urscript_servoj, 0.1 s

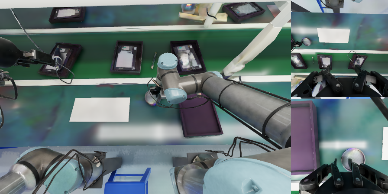R joints 100 -84 126 -131 -90 10, 402 -94 57, -1 0 -100, -1 100 0, 45. L joints 73 -125 112 -102 -83 -16, 373 367 400, 44 1 -90, -2 100 0, 87. Camera 77 -11 753, 41 1 -91, -1 -100 -2
servoj([1.7526, -1.4685, 2.1966, -2.2946, -1.5721, 0.1828]) # right
rq_move(123) # right
servoj([1.2771, -2.1902, 1.9626, -1.7838, -1.4421, -0.2827]) # left
rq_move(0) # left

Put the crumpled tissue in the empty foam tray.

servoj([1.7522, -1.5005, 2.1714, -2.2374, -1.5721, 0.1824]) # right
rq_move(5) # right
